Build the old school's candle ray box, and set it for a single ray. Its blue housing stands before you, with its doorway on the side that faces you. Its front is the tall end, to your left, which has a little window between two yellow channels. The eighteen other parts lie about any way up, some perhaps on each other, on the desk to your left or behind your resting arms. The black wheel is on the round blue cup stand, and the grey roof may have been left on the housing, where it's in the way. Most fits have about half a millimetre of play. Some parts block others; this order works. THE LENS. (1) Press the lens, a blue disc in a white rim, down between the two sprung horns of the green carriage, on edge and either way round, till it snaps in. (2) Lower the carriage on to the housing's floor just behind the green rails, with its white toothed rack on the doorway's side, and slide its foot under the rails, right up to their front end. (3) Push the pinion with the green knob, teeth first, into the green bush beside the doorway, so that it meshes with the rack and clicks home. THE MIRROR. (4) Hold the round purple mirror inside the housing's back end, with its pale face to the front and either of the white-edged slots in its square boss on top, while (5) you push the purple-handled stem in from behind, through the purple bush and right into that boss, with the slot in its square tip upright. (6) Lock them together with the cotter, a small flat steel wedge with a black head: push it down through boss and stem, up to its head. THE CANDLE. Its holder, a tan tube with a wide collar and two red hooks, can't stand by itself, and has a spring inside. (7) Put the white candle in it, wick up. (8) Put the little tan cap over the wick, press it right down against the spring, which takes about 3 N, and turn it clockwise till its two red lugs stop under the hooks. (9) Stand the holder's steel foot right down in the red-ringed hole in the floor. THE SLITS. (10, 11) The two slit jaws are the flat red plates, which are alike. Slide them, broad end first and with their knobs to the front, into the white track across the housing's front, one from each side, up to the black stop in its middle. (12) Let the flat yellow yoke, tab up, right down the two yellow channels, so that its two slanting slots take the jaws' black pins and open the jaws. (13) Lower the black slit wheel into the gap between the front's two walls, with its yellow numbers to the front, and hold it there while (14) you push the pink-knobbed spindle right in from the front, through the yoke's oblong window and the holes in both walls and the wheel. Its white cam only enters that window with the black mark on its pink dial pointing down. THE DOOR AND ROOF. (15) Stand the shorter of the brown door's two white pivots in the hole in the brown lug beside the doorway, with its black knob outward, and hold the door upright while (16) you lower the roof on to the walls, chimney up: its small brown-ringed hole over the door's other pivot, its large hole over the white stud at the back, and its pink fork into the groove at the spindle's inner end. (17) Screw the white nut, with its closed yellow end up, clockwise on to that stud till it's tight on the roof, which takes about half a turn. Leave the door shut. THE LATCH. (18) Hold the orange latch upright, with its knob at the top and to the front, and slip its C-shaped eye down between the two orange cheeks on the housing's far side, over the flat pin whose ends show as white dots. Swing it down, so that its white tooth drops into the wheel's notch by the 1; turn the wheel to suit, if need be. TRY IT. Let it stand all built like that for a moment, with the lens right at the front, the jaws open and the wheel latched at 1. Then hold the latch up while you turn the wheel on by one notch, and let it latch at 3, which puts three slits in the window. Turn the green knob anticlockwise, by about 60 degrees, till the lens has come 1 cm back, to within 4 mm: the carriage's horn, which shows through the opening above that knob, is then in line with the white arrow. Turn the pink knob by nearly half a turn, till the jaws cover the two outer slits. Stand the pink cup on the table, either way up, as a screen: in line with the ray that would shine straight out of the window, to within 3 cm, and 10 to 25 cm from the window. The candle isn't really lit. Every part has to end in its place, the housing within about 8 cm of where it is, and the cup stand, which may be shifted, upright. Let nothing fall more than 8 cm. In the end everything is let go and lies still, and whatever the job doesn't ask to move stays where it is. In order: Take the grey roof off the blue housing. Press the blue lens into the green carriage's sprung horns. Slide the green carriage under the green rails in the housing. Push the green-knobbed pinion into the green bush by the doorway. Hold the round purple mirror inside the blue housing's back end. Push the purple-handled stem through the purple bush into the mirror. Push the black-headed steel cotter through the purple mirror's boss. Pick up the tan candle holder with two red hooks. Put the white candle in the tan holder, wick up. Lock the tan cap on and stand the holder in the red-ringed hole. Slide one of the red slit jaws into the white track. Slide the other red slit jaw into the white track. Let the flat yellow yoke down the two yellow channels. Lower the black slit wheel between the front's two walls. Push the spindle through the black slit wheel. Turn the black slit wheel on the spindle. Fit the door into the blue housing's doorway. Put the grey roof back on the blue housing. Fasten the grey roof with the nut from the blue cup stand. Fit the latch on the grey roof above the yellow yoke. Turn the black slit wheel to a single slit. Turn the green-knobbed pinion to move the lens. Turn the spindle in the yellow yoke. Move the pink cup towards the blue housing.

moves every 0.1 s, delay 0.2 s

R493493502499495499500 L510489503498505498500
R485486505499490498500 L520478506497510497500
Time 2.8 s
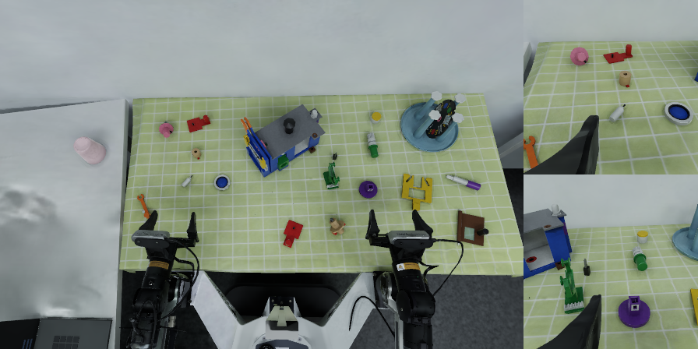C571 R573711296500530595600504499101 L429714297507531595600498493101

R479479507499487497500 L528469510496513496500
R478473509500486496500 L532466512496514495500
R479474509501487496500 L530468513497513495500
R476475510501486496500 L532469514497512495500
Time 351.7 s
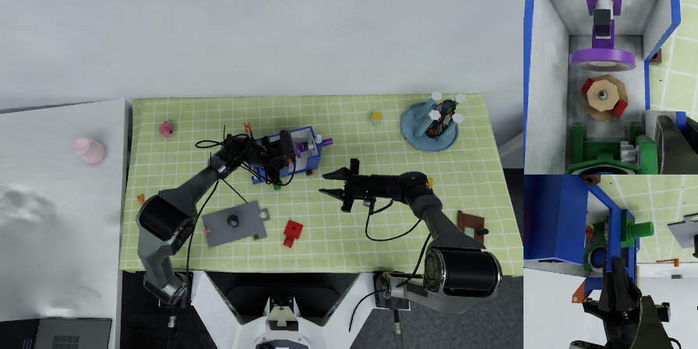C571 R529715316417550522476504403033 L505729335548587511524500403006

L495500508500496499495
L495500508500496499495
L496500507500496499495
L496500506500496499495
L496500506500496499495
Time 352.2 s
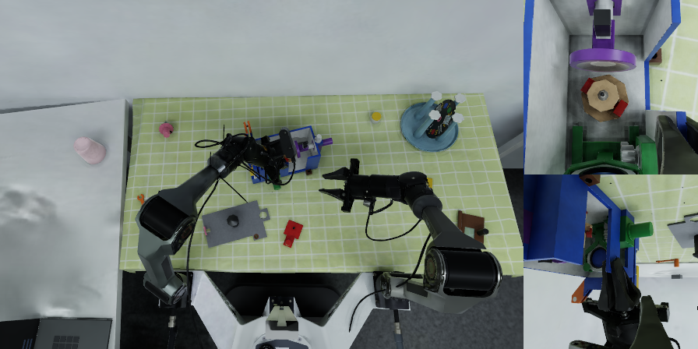C571 R529715316417550522476504403033 L505729336548587511524499403006

L497500505500496500495
L497500504500497500495
L498500503
L498500501
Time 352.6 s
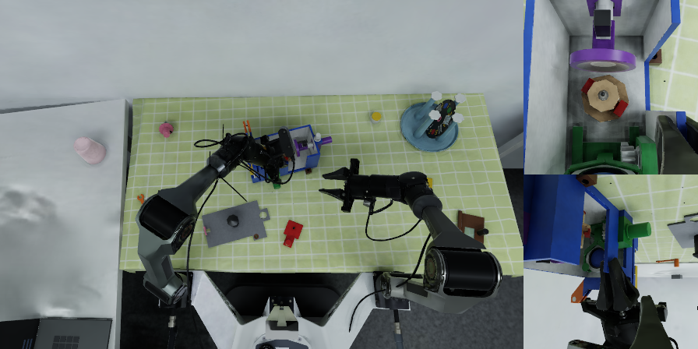C571 R529715316417550522476504403033 L505729337548587512525500403006

L498500501
hold
hold
hold
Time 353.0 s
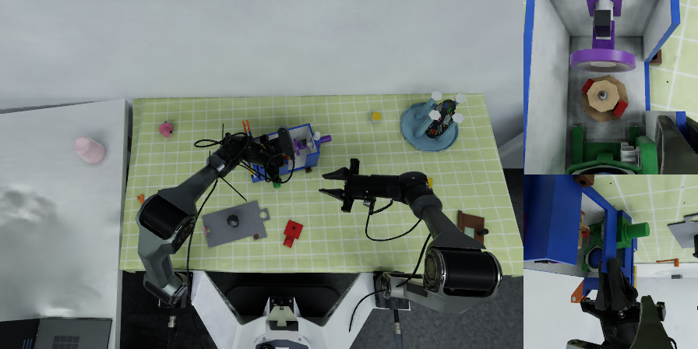C571 R529715316417550522476504403033 L504729337548587513526500403006

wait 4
L500500500
L500500500500500500516
L500500500500500500516
L501500499501502500511
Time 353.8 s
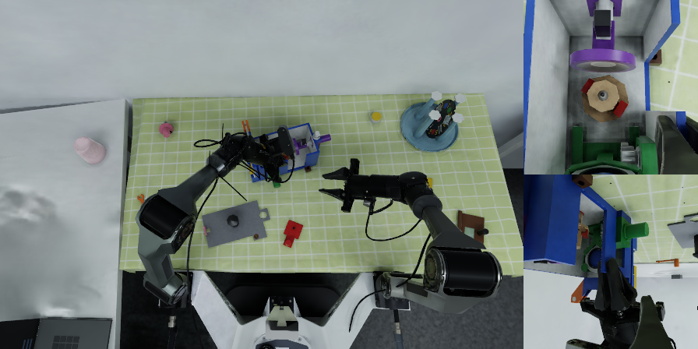C571 R529715316417550522476504403033 L504729338548587513528499404008

L505500495503507501500
L505500495503507501500
L505500495502506501500
L502496494501504500500
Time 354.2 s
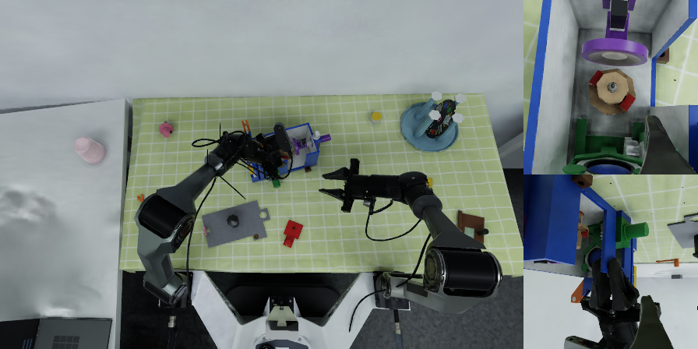C571 R529715316417550522476504403033 L503729339548587514532498405021

L498491494
L492481492
L487473490
L489480490
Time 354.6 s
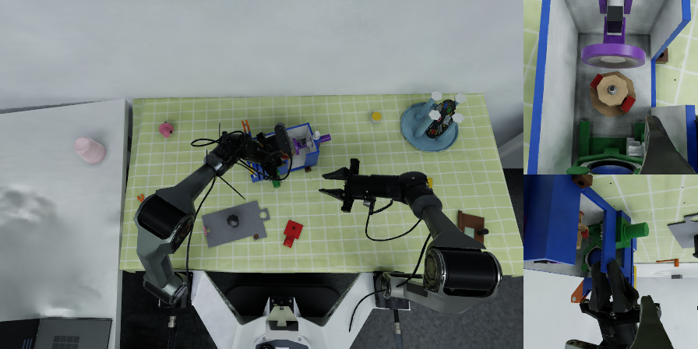C571 R529715316417550522476504403033 L503728339549586515529500404021

L494490492
L498498493
L500500493
L501500493
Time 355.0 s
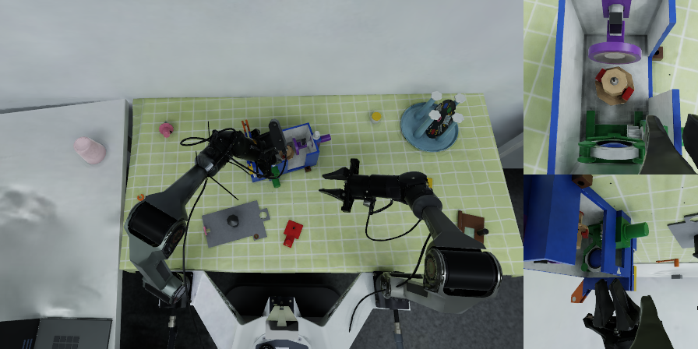C571 R529715316417550522476504403033 L499722339549586516528501404021

L501499493
L500499495
L500500497
hold
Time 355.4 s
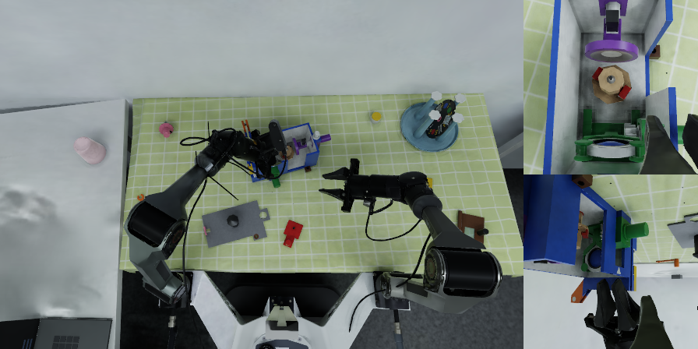C571 R529715316417550522476504403033 L499721338549586514528500404021

hold
hold
L503499484499502502500
L506497470498505504500
L506498472498504504500
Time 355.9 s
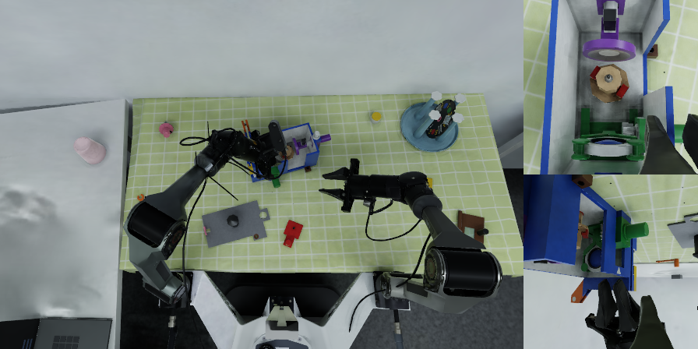C571 R529715316417550522476504403033 L499721337549586514528500404021

L505500469498505505506
L504502464498505505506
L503501462498505506500
L503503458498505506506
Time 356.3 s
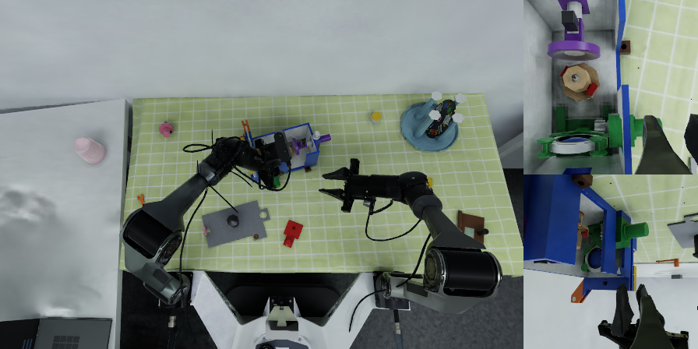C571 R529715316417550522476504403033 L501720328545589510523499403026

L503506457498506506506
L502507459499506506500
L503512460499505506505
L504515461499505506505
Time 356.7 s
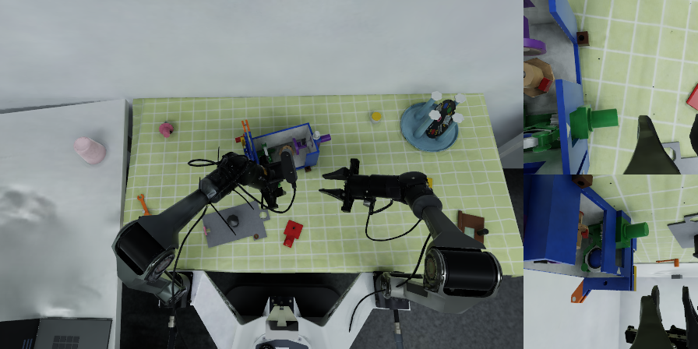C571 R529715316417550522476504403033 L502720314540591506516499401032

L504517464499505506500
L505519466500505505500
L505520467500504504500
L505519469500504504500
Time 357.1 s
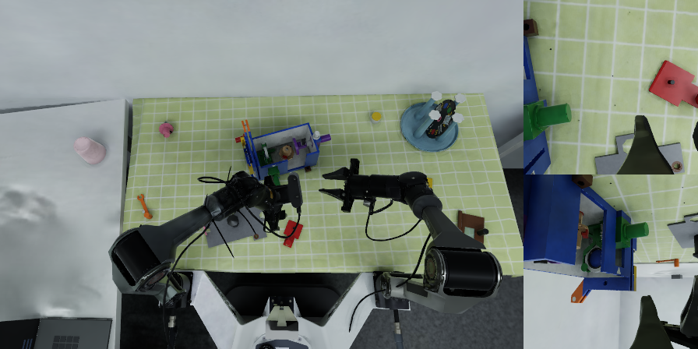C571 R529715316417550522476504403033 L502724300533594501510498400037

L504514479500503502500
L503512484501502501500
L503511486501502501500
L503511486
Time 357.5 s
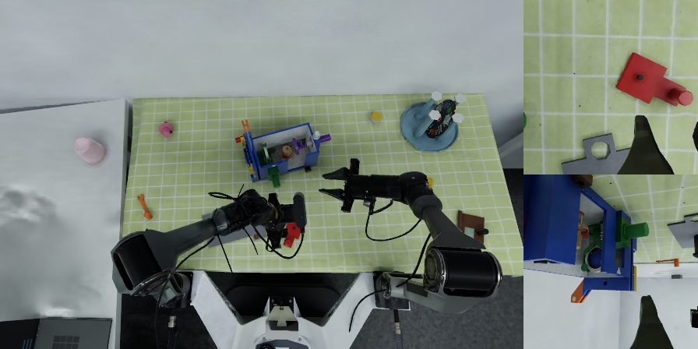C571 R529715316417550522476504403033 L503729290528596498505497400037

L502510487501502501500
L502509490
L502507492501502501500
L502507494
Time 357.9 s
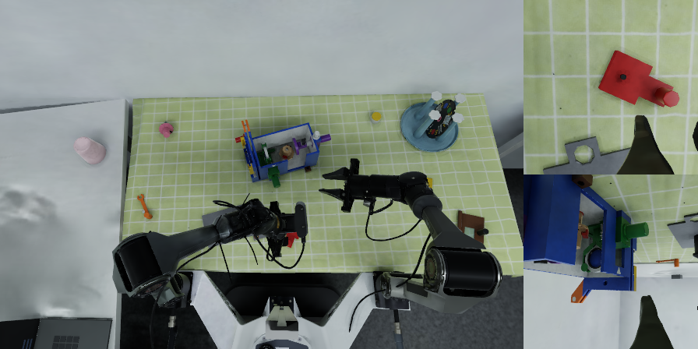C571 R529715316417550522476504403033 L503732285527596498503497400037

L502507494
L501508493501501501500
L501507494
L501506497
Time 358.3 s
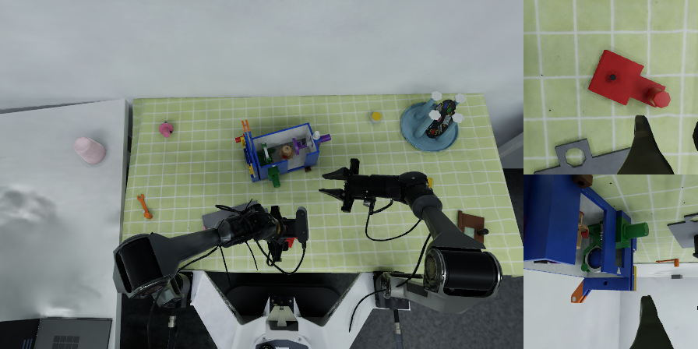C571 R529715316417550522476504403033 L503733282526597498502497400037

L501505499
L502504500
L502504500
L502504501
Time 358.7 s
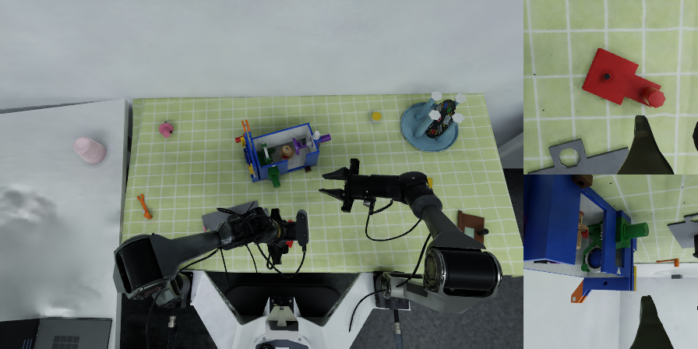C571 R529715316417550522476504403033 L503734281525597498501498400037

L502504501
L501504500
L500503500
hold
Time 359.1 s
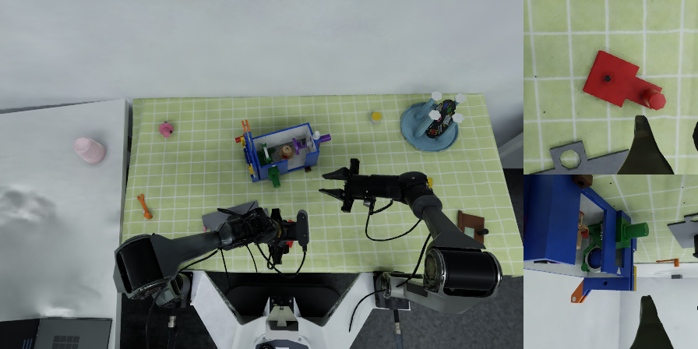C571 R529715316417550522476504403033 L503734281525597499501498400037

hold
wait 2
L502510500
L504518500
L503516500
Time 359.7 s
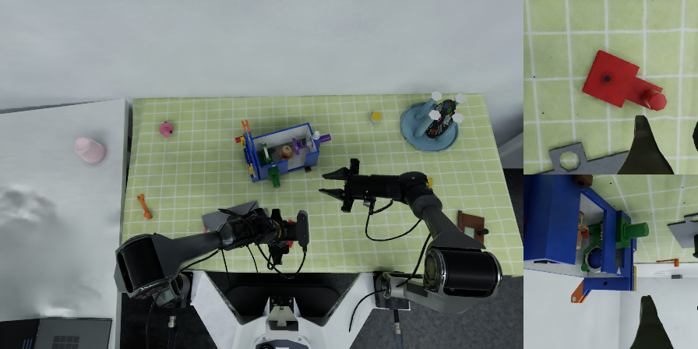C571 R529715316417550522476504403033 L504735281525597499501498400037

L504515500
L505514500
L505514499
L504511498
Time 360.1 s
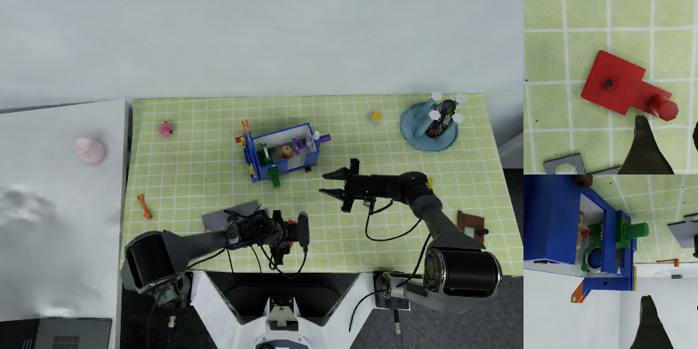C571 R529715316417550523476504403033 L504741281524597499501499400037

L504508498
L503507499
L503508499
L503506499
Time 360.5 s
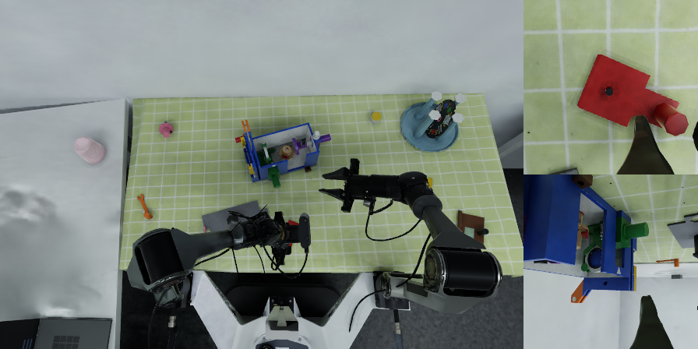C571 R529715316417550523476504403033 L505745281524597499501499400037

L503506498
L503506498
L502504499
L501502499
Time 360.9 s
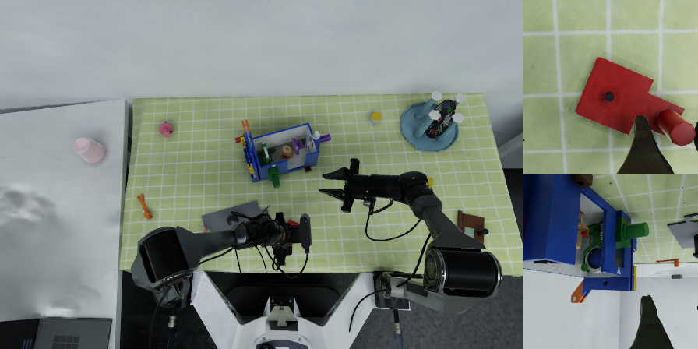C571 R529715316417550523476504403033 L506747281525597499501499400037

hold
hold
hold
L501499498499501501500
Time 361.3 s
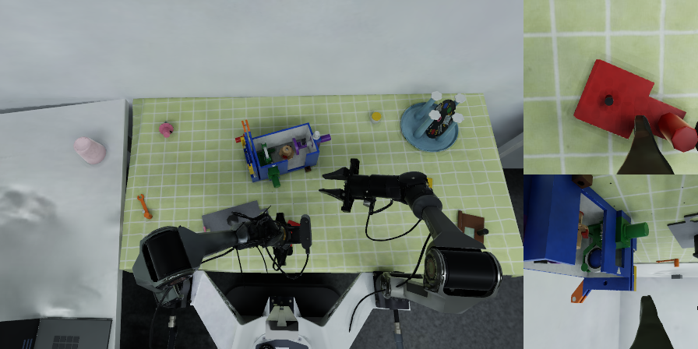C571 R529715316417550523476504403033 L506748281525597499501499400037

L501499498
L501499498
L501498499
L501498499500500500471
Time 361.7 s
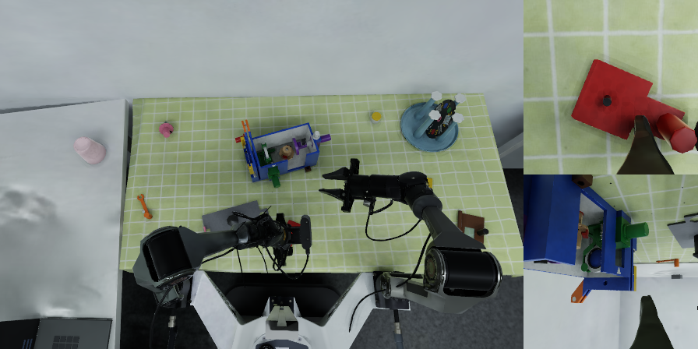C571 R529715316417550523476504403033 L506748281524597498501498400037

L501498499500500500471
L501498500500500500485
L501498500500500500492
L501498500500500500492
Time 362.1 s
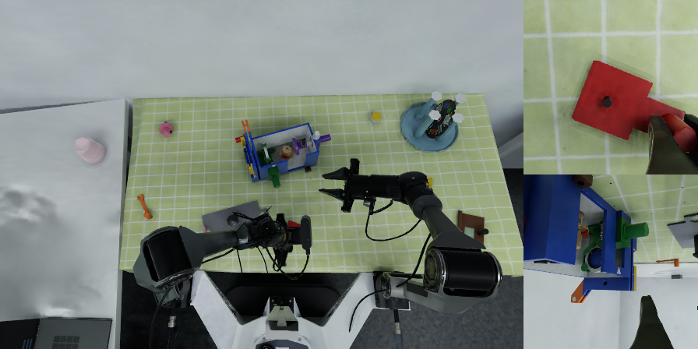C571 R529715316417550523476504403033 L506748280525597498501498400017

L501499500500500500492
hold
hold
hold
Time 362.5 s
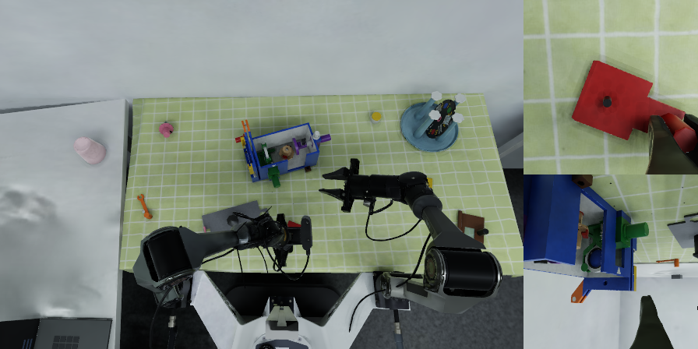C571 R529715316417550523476504403033 L506748280524597498500498400017

hold
L499490500
L499481500
L496470504
L493464508
L481472516500501501490
L471481523499501502490
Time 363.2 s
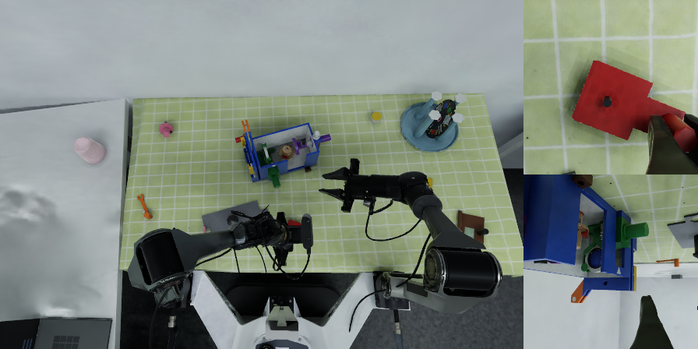C571 R529715316417550523476504403033 L506742280524597498500498400017

L467489524499502503490
L466496523498502502490
L464500522498502501490
L463503520498503501490
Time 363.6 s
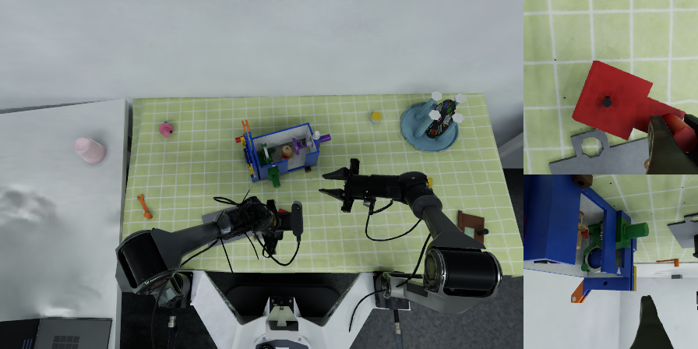C571 R529715316417550523476504403033 L498736288522598497500497400017

L463504521498503501490
L463504522498503501490
L464503522498503500490
L465502522499504500490
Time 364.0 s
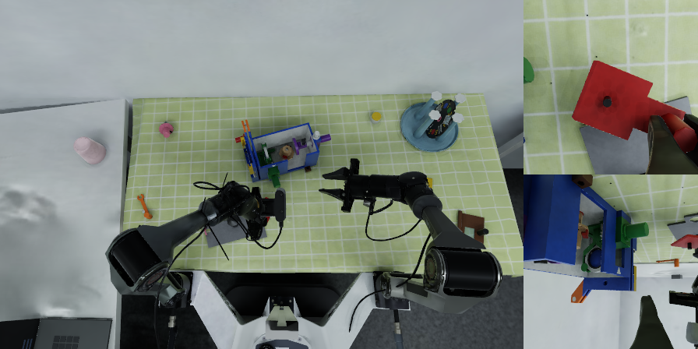C571 R529715316417550523476504403033 L487736297521598496498496400017

L465502522499504500490
L466502522499504500490
L467501524499504499490
L468499526500504499490
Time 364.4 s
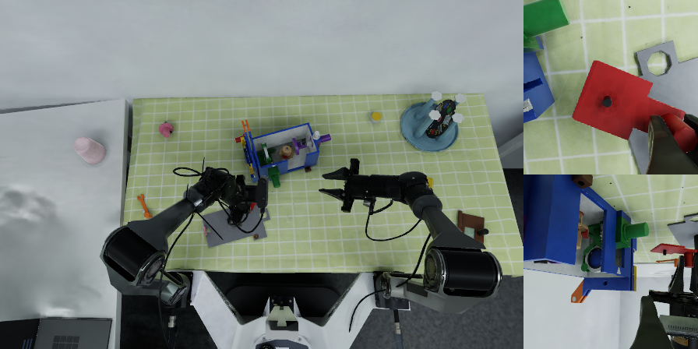C571 R529715316417550523476504403033 L475736306520598495495496400017

L472499524500503499490
L472498524500503498490
L471497525500503498490
L472496525500504498490
